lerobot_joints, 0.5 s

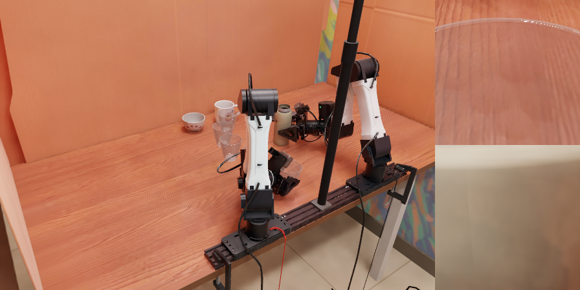R joints -7 119 24 80 -46 -10, 381 -172 71, 75 65 -16, 65 -76 -2, 91. L joints -30 110 4 74 56 31, 145 7 44, 2 -96 -29, -100 -1 -5, 74. Camera -588 741 782, 73 -45 -52, -53 -85 0
{"right_j1.pos": -6.7, "right_j2.pos": 118.7, "right_j3.pos": 23.9, "right_j4.pos": 79.5, "right_j5.pos": -46.4, "right_j6.pos": -10.0, "right_grip.pos": 99, "left_j1.pos": -29.8, "left_j2.pos": 110.2, "left_j3.pos": 3.9, "left_j4.pos": 73.9, "left_j5.pos": 55.6, "left_j6.pos": 30.8, "left_grip.pos": 81}

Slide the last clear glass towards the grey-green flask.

{"right_j1.pos": -6.7, "right_j2.pos": 118.7, "right_j3.pos": 23.9, "right_j4.pos": 79.5, "right_j5.pos": -46.4, "right_j6.pos": -10.0, "right_grip.pos": 92, "left_j1.pos": -47.9, "left_j2.pos": 115.8, "left_j3.pos": 8.2, "left_j4.pos": 82.4, "left_j5.pos": 29.6, "left_j6.pos": 13.7, "left_grip.pos": 71}
